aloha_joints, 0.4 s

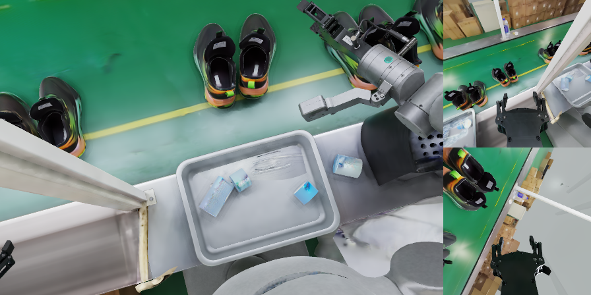R joints 29 82 -18 -129 -21 8 39, 491 -216 344, 88 32 -34, 16 47 87, 70. L joints 69 47 -106 -123 -55 58 -63, 262 422 340, 76 -30 -58, -38 -92 -3, 70. Camera 180 50 942, 21 -6 -98, -29 -96 0
[1.201, 0.820, -1.851, -2.142, -0.962, 1.016, -1.106, 1.00, 0.515, 1.430, -0.316, -2.255, -0.372, 0.138, 0.676, 1.00]

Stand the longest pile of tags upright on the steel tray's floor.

[1.201, 0.820, -1.851, -2.142, -0.962, 1.016, -1.106, 1.00, 0.844, 1.412, -0.701, -2.236, -0.582, 0.030, 0.478, 1.00]
